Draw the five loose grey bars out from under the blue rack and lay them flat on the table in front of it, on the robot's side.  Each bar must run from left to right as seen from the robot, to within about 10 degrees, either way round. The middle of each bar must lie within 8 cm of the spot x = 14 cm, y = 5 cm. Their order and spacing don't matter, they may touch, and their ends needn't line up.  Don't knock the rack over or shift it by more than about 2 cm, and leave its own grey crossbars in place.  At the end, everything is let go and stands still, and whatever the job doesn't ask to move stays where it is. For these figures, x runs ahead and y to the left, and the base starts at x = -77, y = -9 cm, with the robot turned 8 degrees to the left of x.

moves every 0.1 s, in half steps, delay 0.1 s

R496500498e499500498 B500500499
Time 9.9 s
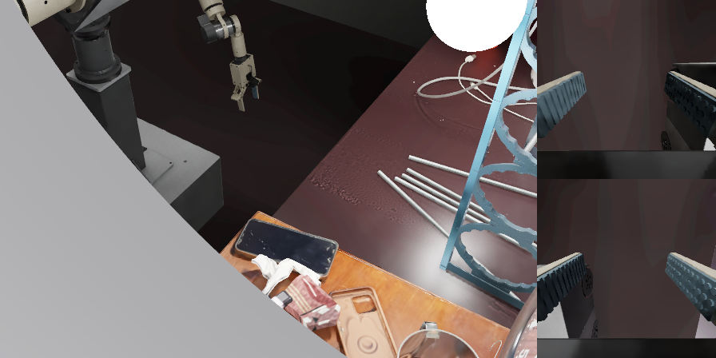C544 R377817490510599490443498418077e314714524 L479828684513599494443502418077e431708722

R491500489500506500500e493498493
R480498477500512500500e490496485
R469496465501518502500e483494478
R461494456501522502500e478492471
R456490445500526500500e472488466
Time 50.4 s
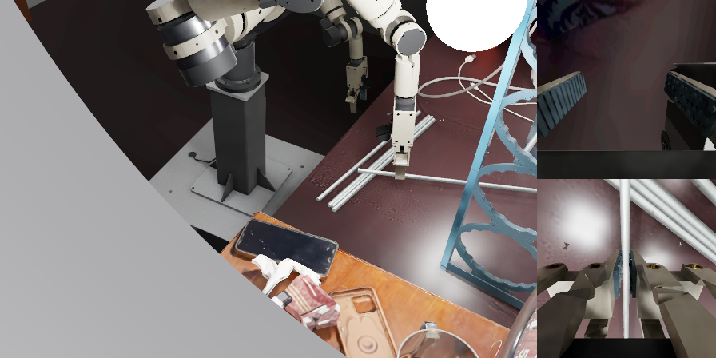C544 R563717481510599499511500599007e512592478 L576828682514599495450502413077e525708715

R477500488500464500494
R476502490500464500494
R476502490500464500494
R476500490500466500494
R476500490500466500494
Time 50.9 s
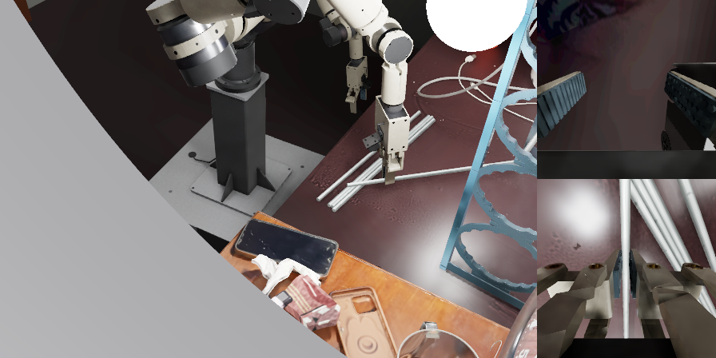C544 R557717477510600502475500597007e506592469 L576828682514599495450502413077e525708715

R477500488500464500494e476506456
R475500489500464500494e476508456
R476502490503464501494
R476502490501464502494
R476500490500464500494
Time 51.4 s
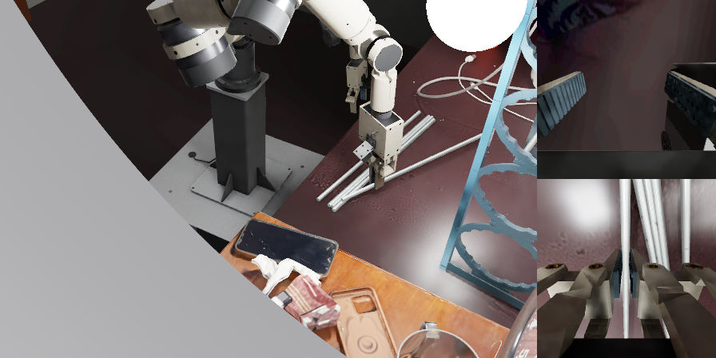C544 R550717474508600506443500582007e501593459 L576828682514599495450502413077e525708715

R488500495502464499494
R497500499500464500494
R500512500500480500494
R501524502
R500520500
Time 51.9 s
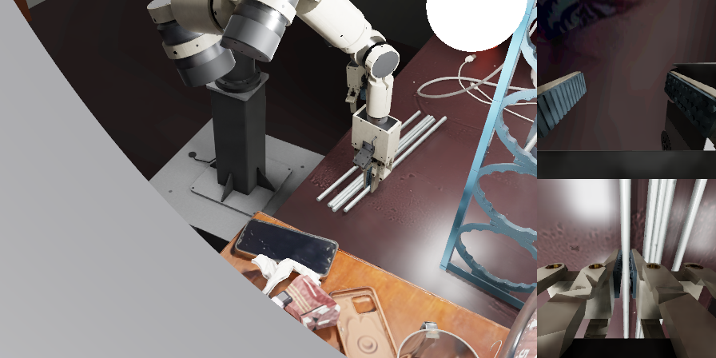C544 R549719474507599508425500566007e499596454 L576828681514599495450502413077e525708715

R500514500
R499508498500500500514
R497502499500500500508
R500500500500500500505
hold
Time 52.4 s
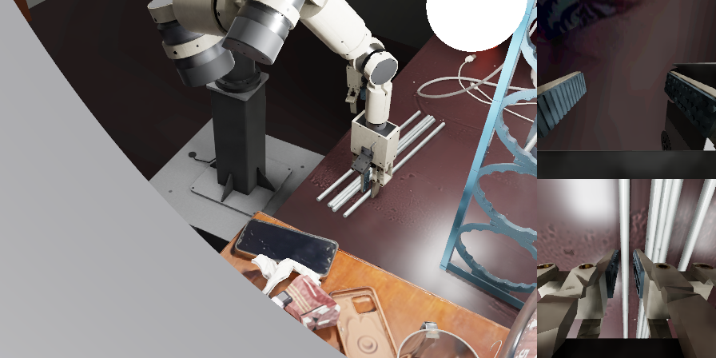C544 R548722474506599508425500566016e500597454 L576828681514599495450502413077e525708715

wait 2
R500488500
R500476500
R496474497500500500540
R490476494500500500540
R490478494500500500540
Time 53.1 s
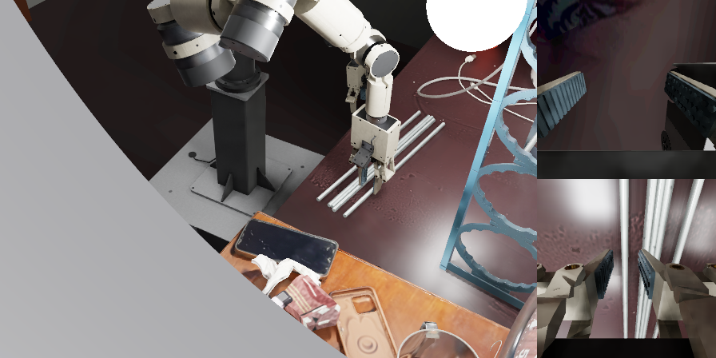C544 R547717473506600508425499566036e497595454 L576828682514599495450502413077e525708715

R490476494499500498530
R490476494499500498517
R489476492500500500507
R489476492
R490478494
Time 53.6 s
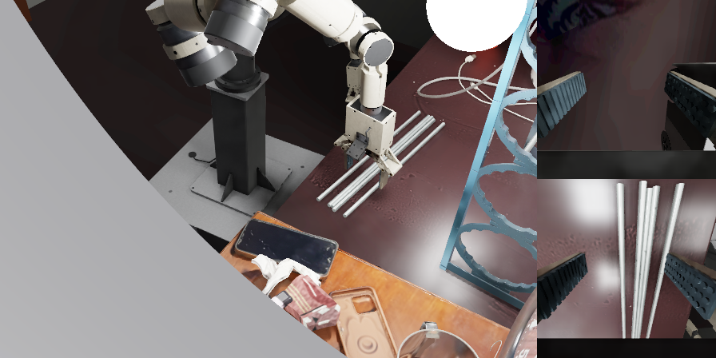C544 R544710471506600507425500566075e491592453 L576828682514599495450502413077e525708715

R495488498
hold
hold
hold
hold
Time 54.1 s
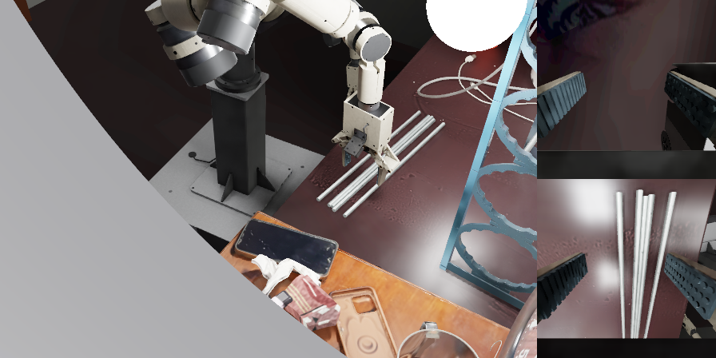C544 R543708471507600507425500566075e488591452 L576828681514599495450502413077e525708715

hold
hold
hold
hold
hold
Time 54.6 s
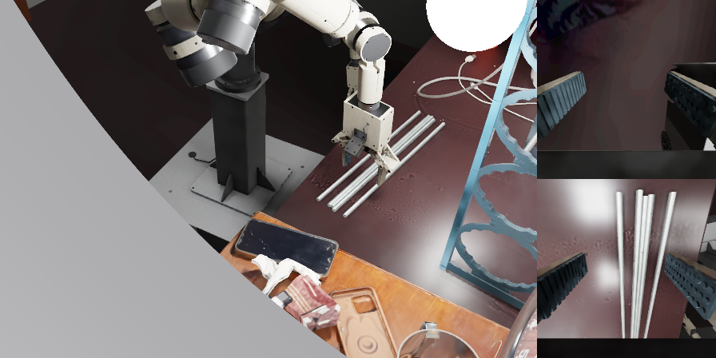C544 R543708471507600507425500566075e488591452 L576828681514599495450502413077e525708715

hold
hold
hold
hold
hold
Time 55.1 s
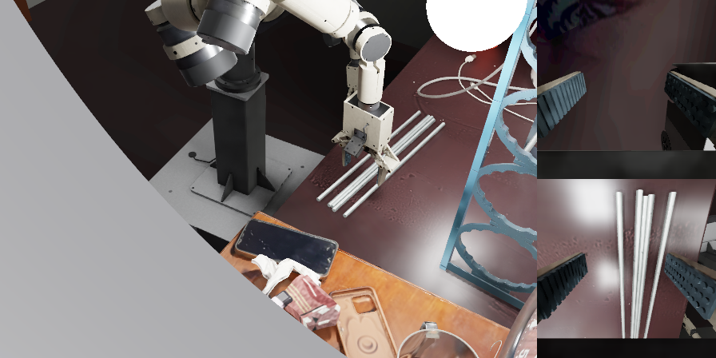C544 R543708471507600507425500566075e488591452 L576828681514599495450502413077e525708715

done
